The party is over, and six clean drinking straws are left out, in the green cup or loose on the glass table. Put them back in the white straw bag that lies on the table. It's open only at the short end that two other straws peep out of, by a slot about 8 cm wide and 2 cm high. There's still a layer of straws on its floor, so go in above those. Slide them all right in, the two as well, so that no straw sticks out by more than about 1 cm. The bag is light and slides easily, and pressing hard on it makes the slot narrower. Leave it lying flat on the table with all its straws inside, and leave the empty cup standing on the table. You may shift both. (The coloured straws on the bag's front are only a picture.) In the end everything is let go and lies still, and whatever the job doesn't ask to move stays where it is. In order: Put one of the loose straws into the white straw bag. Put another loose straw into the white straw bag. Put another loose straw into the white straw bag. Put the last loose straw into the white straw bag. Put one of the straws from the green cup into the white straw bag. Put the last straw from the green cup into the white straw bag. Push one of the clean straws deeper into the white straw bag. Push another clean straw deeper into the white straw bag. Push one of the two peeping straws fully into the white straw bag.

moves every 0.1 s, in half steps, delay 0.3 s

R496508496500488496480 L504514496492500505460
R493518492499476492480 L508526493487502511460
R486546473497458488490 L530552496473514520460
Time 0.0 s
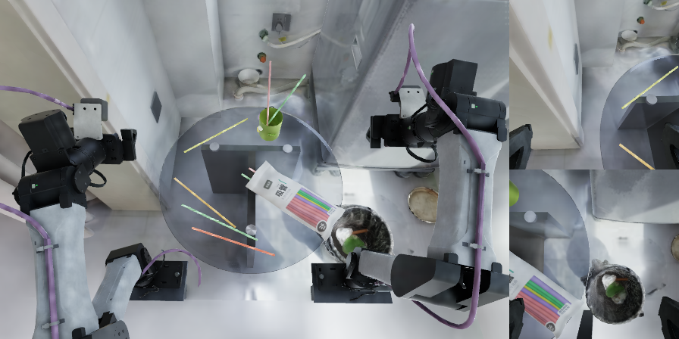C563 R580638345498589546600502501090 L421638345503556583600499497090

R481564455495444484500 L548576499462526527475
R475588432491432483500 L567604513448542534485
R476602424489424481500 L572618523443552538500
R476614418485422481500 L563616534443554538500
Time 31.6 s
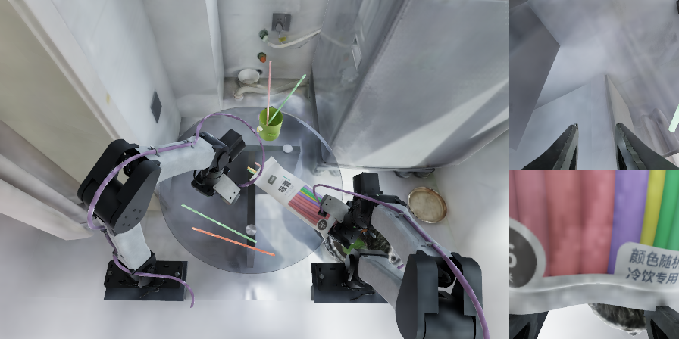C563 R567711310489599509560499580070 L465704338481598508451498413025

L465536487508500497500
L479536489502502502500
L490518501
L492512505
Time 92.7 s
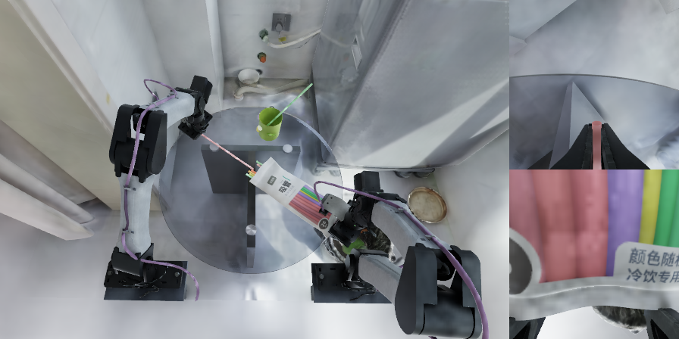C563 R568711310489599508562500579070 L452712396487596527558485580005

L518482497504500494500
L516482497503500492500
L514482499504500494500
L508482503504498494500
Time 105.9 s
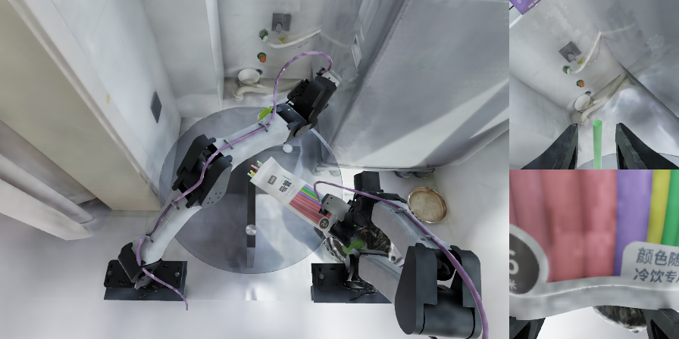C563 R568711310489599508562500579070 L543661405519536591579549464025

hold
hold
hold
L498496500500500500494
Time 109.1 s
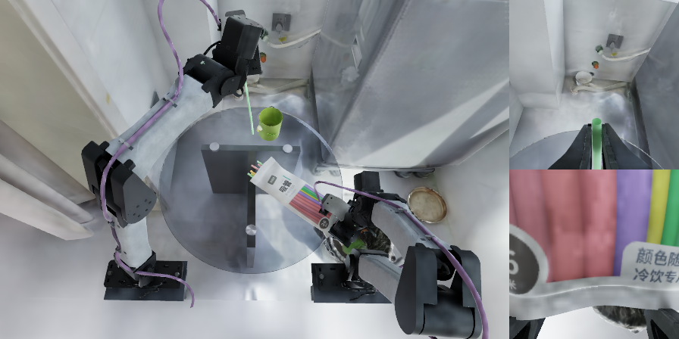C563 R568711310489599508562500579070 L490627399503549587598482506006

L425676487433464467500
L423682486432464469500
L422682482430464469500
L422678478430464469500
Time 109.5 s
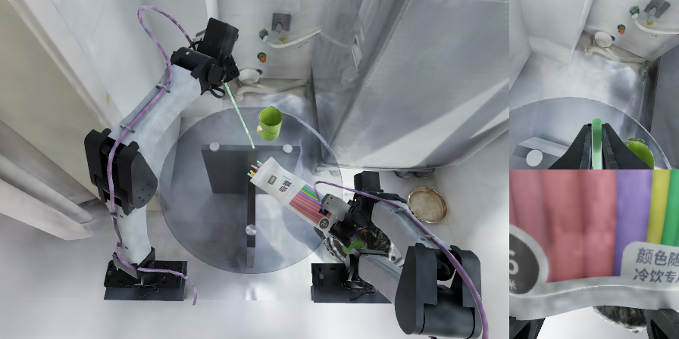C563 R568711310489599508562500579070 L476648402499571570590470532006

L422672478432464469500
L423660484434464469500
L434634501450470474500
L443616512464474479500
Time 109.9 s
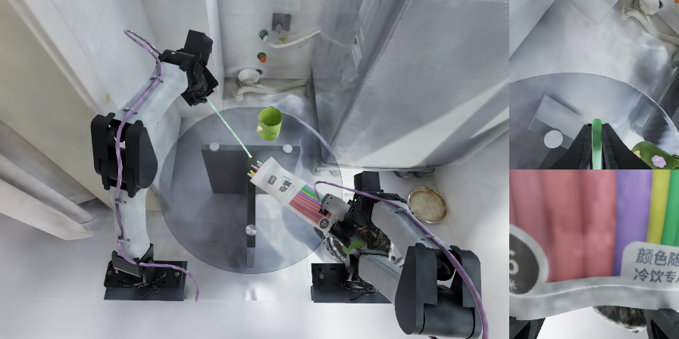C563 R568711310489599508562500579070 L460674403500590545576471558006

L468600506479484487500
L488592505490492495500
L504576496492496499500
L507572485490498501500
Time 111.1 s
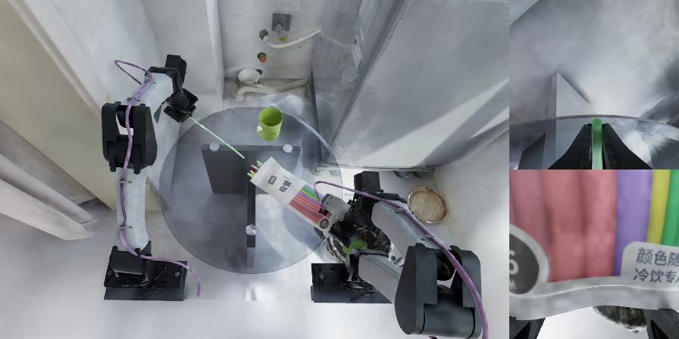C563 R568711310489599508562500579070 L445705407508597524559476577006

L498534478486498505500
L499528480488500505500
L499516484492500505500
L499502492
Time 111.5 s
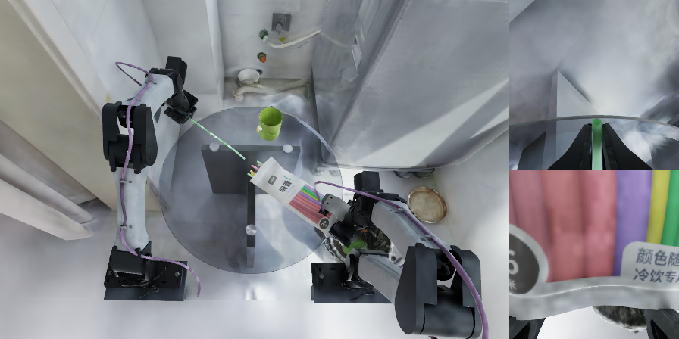C563 R568711310489599508562500579070 L445706406508597523558477578006

L500496496
L498494500
L498494502
L496494502
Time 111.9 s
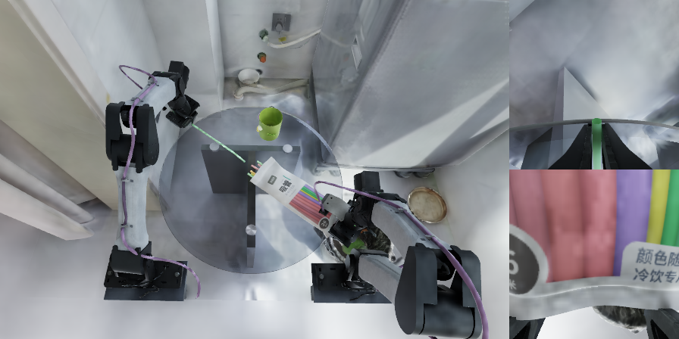C563 R568711310489599508562500579070 L446711404507598518558481579006

L498494502
L498494504
L498494504
L498494504
L498494504
L498494504
L500494504
L500494504
L500494504
L500494504
L500494504
L510488499500500496500
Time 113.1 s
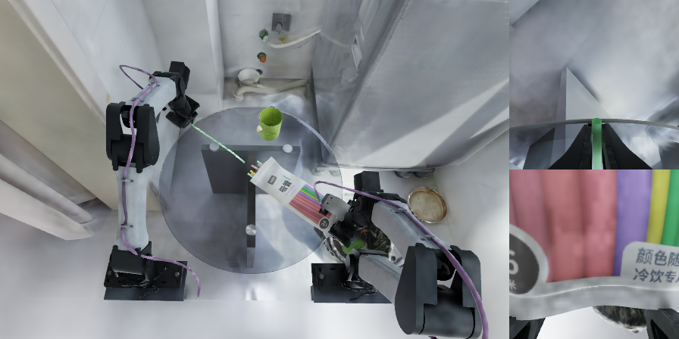C563 R568711310489599508562500579070 L445711403506598517558483579006

L520484495497498492500
L533478492497496490500
L545470487499496488500
L555472488503496490500
L557470488507496491500
L551474486508498493500
L543478489508498493500
L527490488504496494500
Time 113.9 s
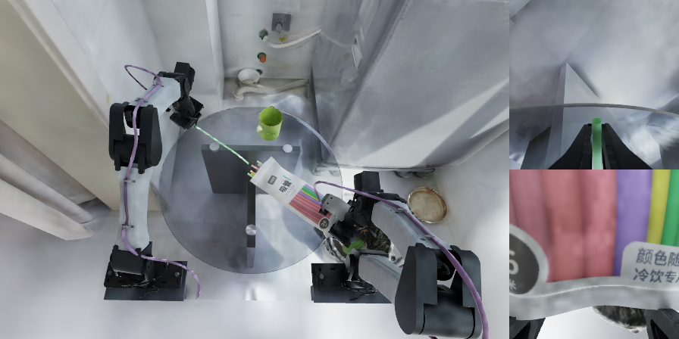C563 R568711310489599508562500579070 L450710402506599516558484580006

L517500485500496494500
L511496489500496494500
L510490495502498494500
L510484499504498494500
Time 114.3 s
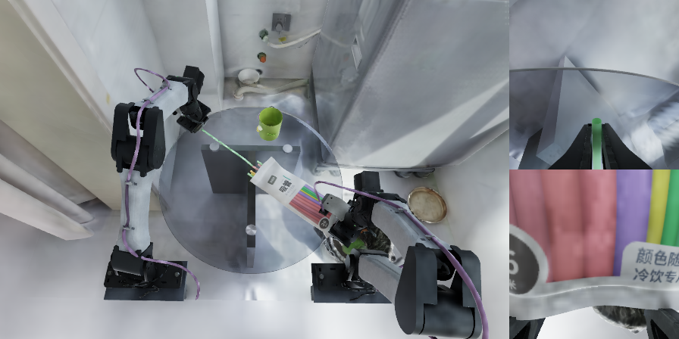C563 R568711310489599508562500579070 L455711398506599516559484579006

L510484499504498494500
L510484501504498494500
L512484501502498494500
L510484501502498494500
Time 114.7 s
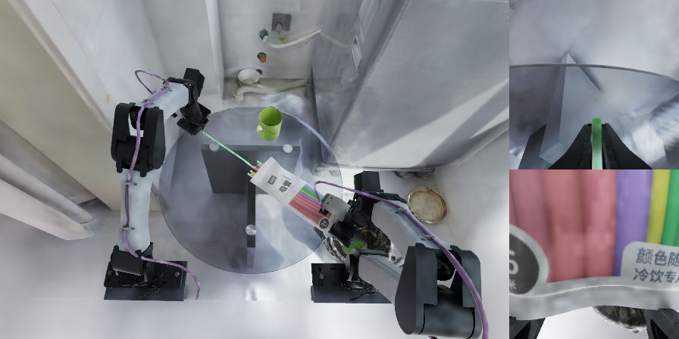C563 R568711310489599508562500579070 L455712397506599515558485580006

L510486501
L510488501
L508492499
L506498500
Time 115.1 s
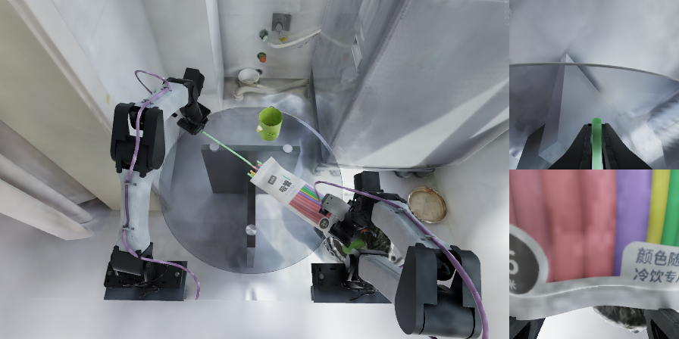C563 R568711310489599508562500579070 L455711397506599516558484580006

L502502498
hold
hold
hold
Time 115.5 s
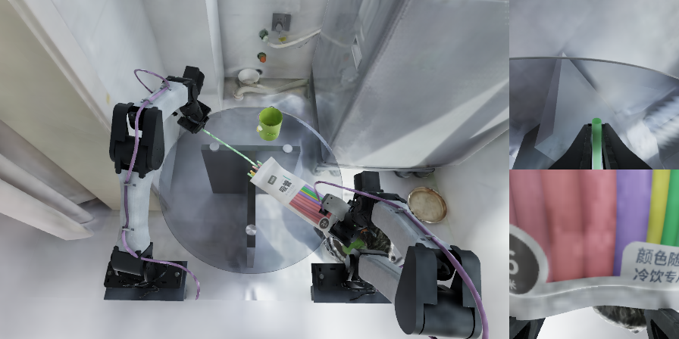C563 R568711310489599508562500579070 L456710398508598517557482580006

L504504500
L508506499502498500500
L516508493
L523508484
L528502476498500498500
L530492474496500496500
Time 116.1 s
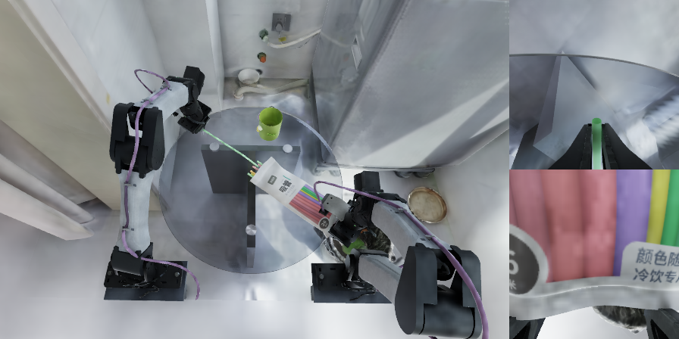C563 R568711310489599508562500579070 L457710397508598517557482580006

L521482484
L512478493500500496500
L504484496
L502488496
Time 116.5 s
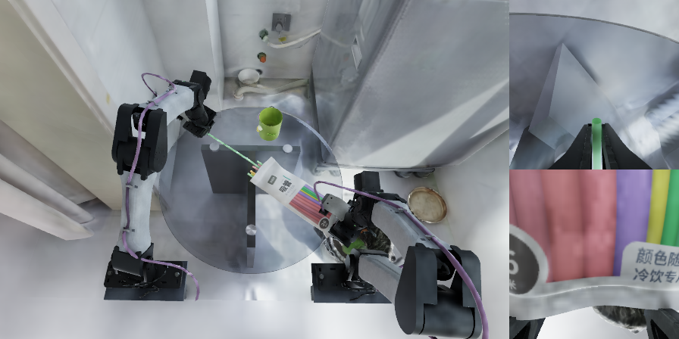C563 R568711310489599508562500579070 L461711394509598515557483580006

L506494494
L509500491498498498500
L521500484
L530502478500498496500
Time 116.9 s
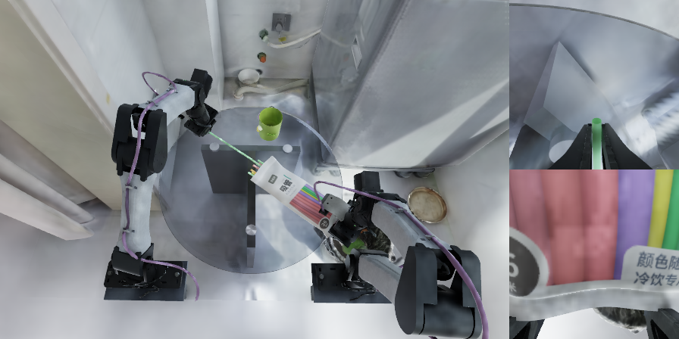C563 R568711310489599508562500579070 L462709394510598517557481580006

L536504471500498498500
L536504471
L526502478500500500500
L517502483
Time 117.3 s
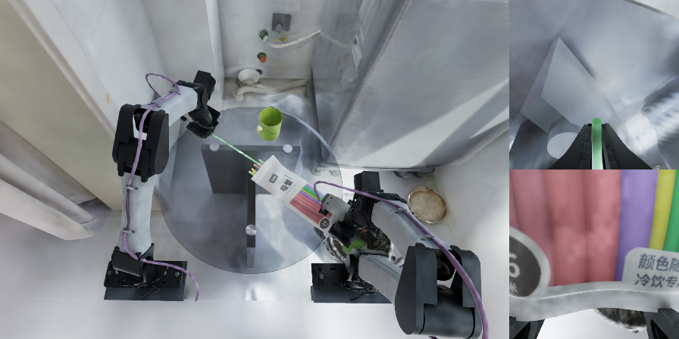C563 R568711310489599508562500579070 L465710392510598516557481580006

L507500491
L500500494
hold
L498498496
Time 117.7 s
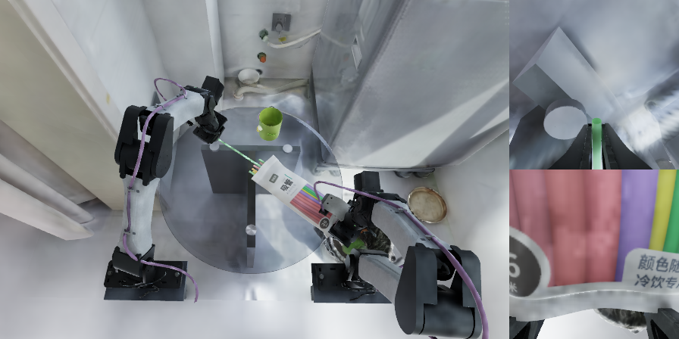C563 R568711310489599508562500579070 L470710388511598515557482580006

hold
hold
hold
hold
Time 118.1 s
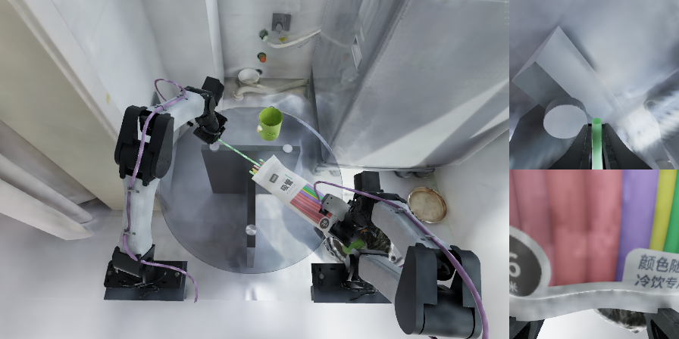C563 R568711310489599508562500579070 L470710388511598515557481580006

hold
hold
L505500492496500502500
L511500485494498504500
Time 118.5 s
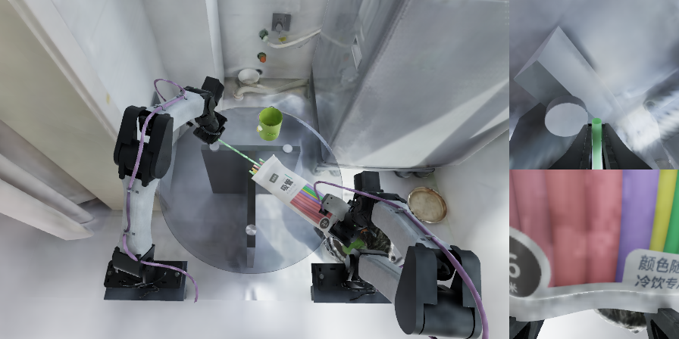C563 R568711310489599508562500579070 L470710388511598515557481580006

L530500472490496507500
L547502460488496507500
L562504445487496509500
L570508437485494509500
L569508435483492511500
L567506435483492511500
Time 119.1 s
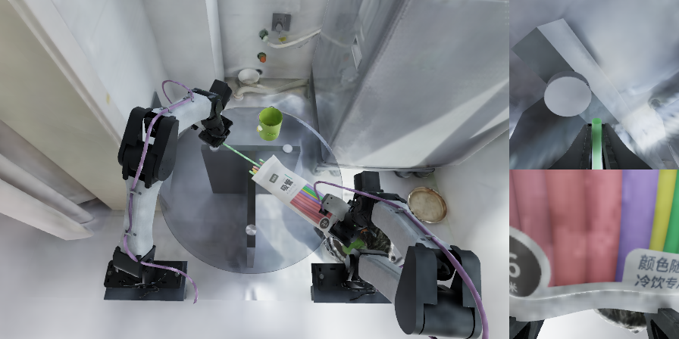C563 R568711310489599508562500579070 L476710383509599512557485581006

L565508435483492511500
L565518431481492513500
L561526433479494514500
L560532440481496513500
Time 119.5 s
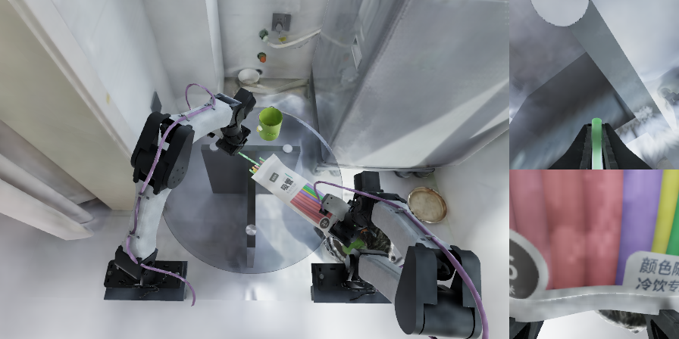C563 R568711310489599508562500579070 L489708374505600509558490581006

L545534455483498509500
L530532470486500507500
L513528483488500505500
L501528488490500505500
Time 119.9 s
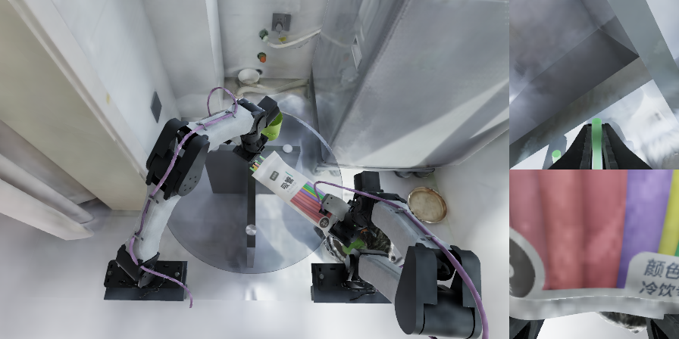C563 R568711310489599508562500579070 L500707367502600506558494581006

L497528490490498505508
L497528490490498505508
L497528490490500505505
L495528490490500505500
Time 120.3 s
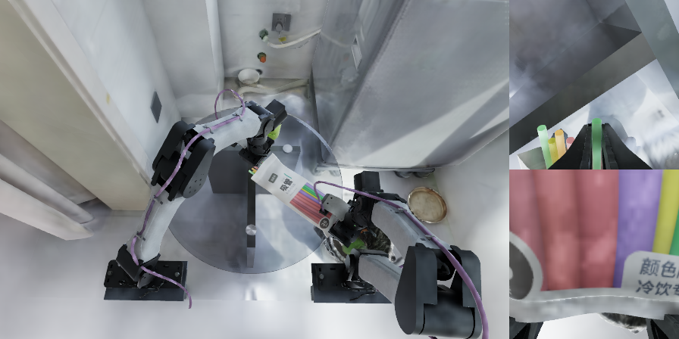C563 R568711310489599508562500579070 L505708364501600505558495581006

L495528490490500505500
L493522490492500505500
L486500499496502504500
L480478505498504502500
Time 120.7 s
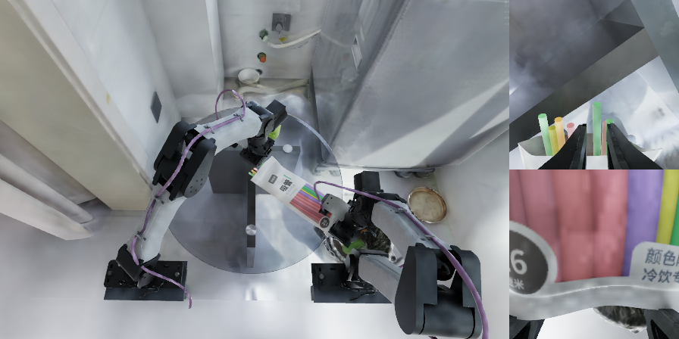C563 R568711310489599508562500579070 L505709364502600503558497582013

L477466516500508496486
L476460524501510490486
L461466521499510482500
L453470515498510476500
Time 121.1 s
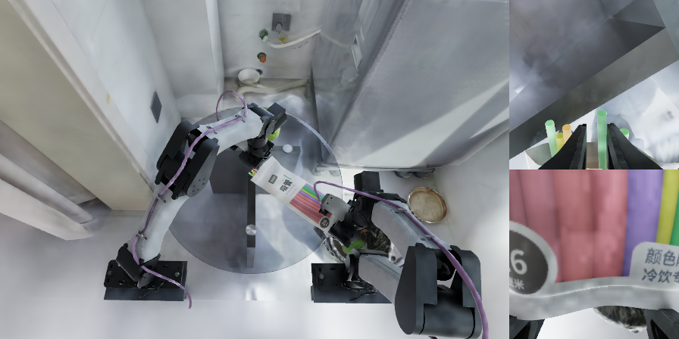C563 R568711310489599508562500579070 L504711362500600499558501581009

L450472502499506482500
L458472499501504486496
L484468505505504488496
L499468508507504489496
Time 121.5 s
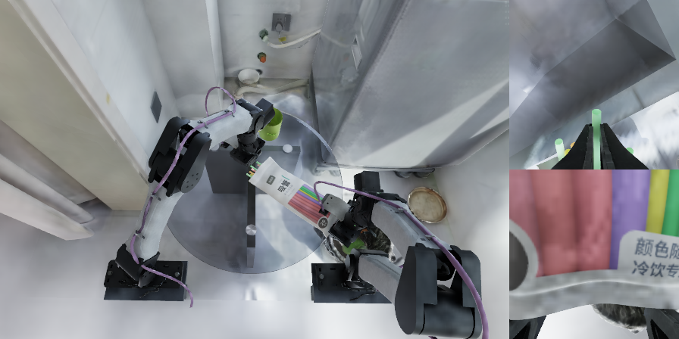C563 R568711310489599508562500579070 L497711363503600494559503580004

L505468512509504489496
L505468512509504489496
L503468512509504489496
L503468510507504491496
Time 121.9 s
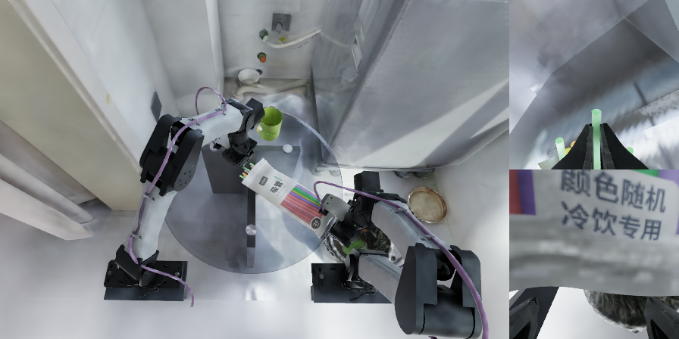C563 R568711310489599508562500579070 L492711362504600491559505580004

L503472510507502491496
L501482508506500496496
L500494504
hold
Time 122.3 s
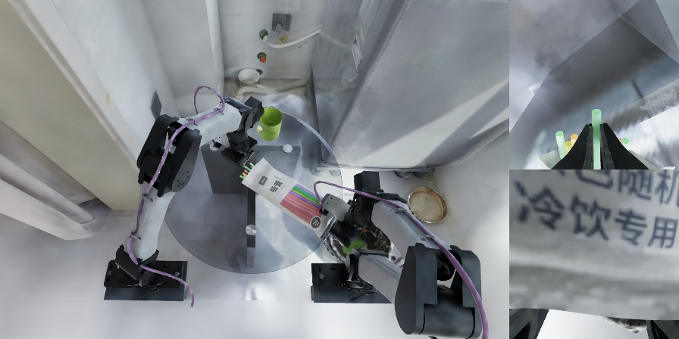C563 R568711310489599508562500579070 L493709363507600493561501579004

L500506498
L498506498
L498504498
L500504498
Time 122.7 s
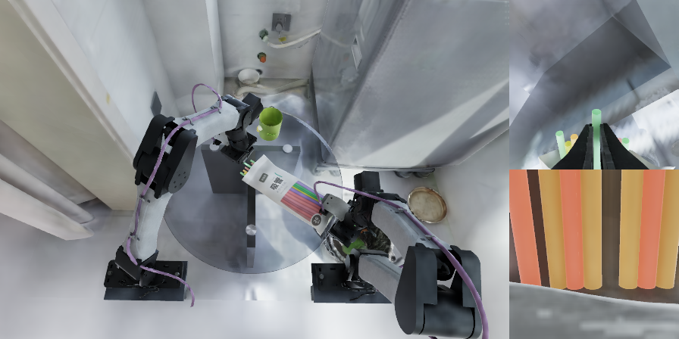C563 R568711310489599508562500579070 L493707364509600495561498579004

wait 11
L502512500
L506522498
L504524496
L501528492496500502496
L501526490
L501522492
L502518494496500502514
L504516494498500502511
L504516494498500502508
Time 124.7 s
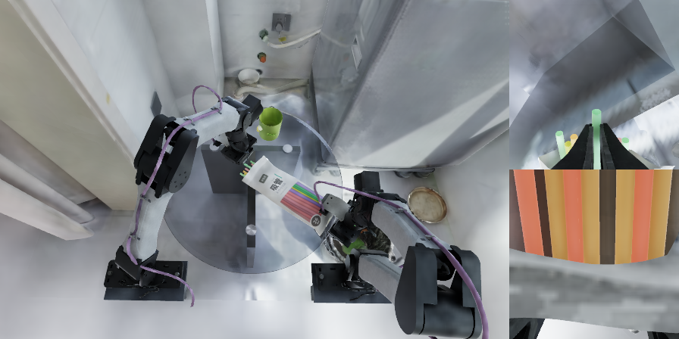C563 R568711310489599508562500579070 L493708364509600495561498579004

L502514496
L500510496
L498506498
hold
